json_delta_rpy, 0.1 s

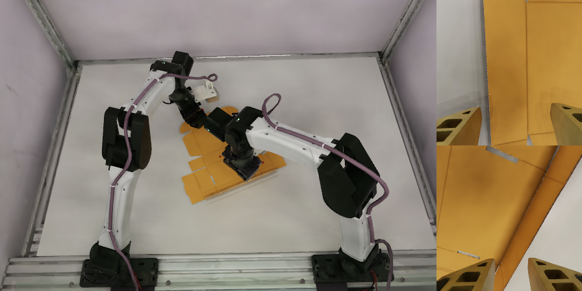R 252 -24 81, 1 -1 -100, -71 -71 0, 25. L 470 100 37, 3 -36 -93, -92 -39 12, 53. Camera -141 21 943, 49 2 -87, -1 -100 -3

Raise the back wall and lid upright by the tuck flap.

{"right": {"position": {"x": 2.1, "y": -1.3, "z": -0.2}, "rotation": {"roll": -0.2, "pitch": 0.0, "yaw": 9.0}, "grip": 0.25}, "left": {"grip": 0.58}}
